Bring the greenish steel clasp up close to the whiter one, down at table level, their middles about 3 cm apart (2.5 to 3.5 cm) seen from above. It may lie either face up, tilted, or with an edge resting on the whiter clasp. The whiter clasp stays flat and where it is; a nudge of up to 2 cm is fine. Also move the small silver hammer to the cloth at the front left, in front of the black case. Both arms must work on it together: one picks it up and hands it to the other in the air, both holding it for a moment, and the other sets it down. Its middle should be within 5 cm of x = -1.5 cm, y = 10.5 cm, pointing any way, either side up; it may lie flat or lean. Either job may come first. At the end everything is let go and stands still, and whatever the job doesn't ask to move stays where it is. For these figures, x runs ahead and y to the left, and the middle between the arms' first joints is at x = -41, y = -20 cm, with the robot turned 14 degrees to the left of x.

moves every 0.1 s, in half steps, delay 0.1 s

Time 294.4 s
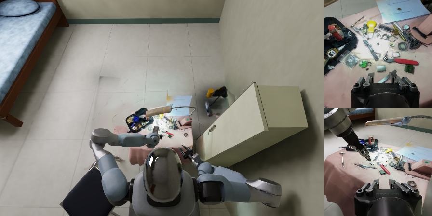C559 R533830366455553571583495556026e635743274 L489849400512587549597501475041e401742345

R524492493 L501510504501494499500
R518494493 L501508501500496500500
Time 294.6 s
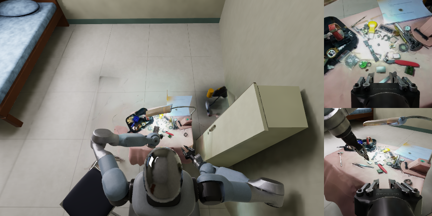C559 R536829365456553572584495555026e636739274 L489850400511586549597501477041e402743345

R517496497500502500500 L500506503500496500500
R513496496 L501506504
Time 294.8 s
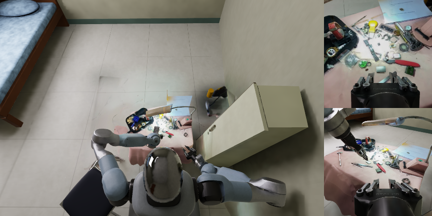C559 R538829365456553572584495554026e637736274 L489851400510586549598501478041e403743345

R510496496 L499506501500496500500
R510496496500502500500 L499506501
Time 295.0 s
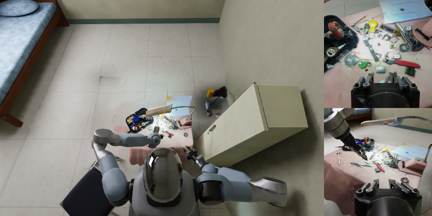C559 R540829364457553573584495554026e637735274 L489851401510586550598501479041e403744345

R508496497 L501506501500496500500
R508496497 L500504503
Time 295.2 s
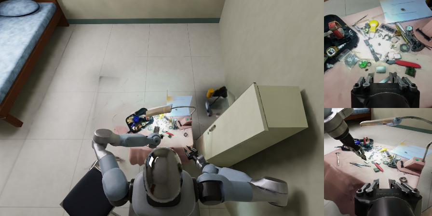C559 R541828364457553573585495553026e637734274 L489852401509586550598501480041e403744345

R506498497
hold
